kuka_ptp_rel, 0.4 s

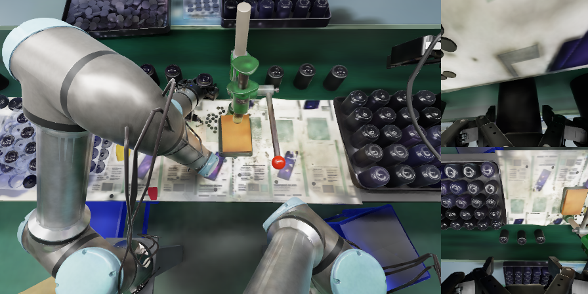R joints 44 -128 110 -96 -70 -42, 372 -342 428, 51 -3 -86, 1 100 -3, 87. L joints 55 -48 126 -224 -78 -8, 634 68 31, 79 -29 -55, 34 94 0, 77. Camera 76 1 750, 38 1 -93, 1 -100 -1

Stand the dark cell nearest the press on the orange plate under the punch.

R: GRIP(87.6)
L: PTP_REL {A1 -0.07, A2 0.28, A3 -0.04, A4 -0.24, A5 0.06, A6 -0.04}
L: GRIP(77.7)
